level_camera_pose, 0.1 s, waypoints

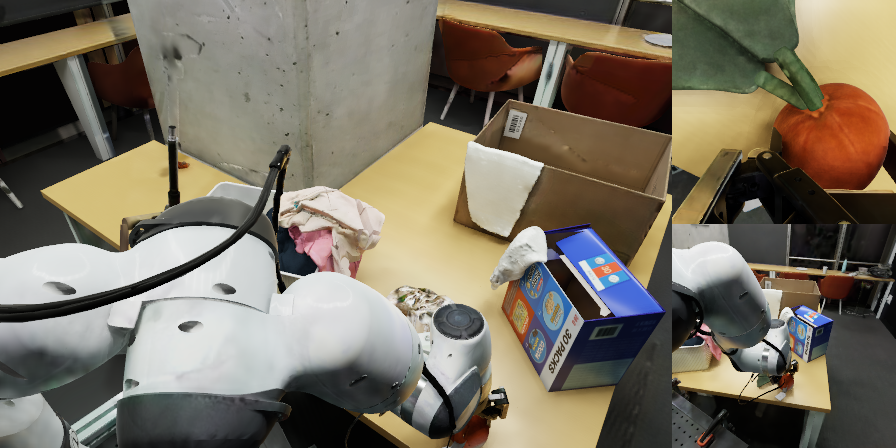R 248 831 445, 23 97 9, 97 -23 -1, 70. Camera 870, 0 62 78, 100 0 0
R562708361523597509597477499070

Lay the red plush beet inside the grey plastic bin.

R561695362523597509597477497030
